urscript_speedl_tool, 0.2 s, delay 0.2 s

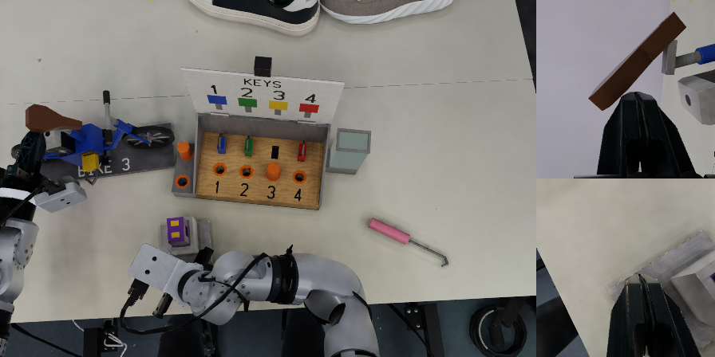R -166 793 62, -57 78 27, 43 0 91, 0. L -338 665 252, 13 1 99, 0 100 -1, 0. Camera 835, 0 96 27, 100 0 0

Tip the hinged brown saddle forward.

speedl(in_tool([-0.001, 0.006, -0.003, -0.03, 0.00, 0.00]), a=5) # right
rq_move(255) # right
speedl(in_tool([0.074, -0.020, 0.025, 0.00, 0.00, 0.00]), a=5) # left
rq_move(255) # left
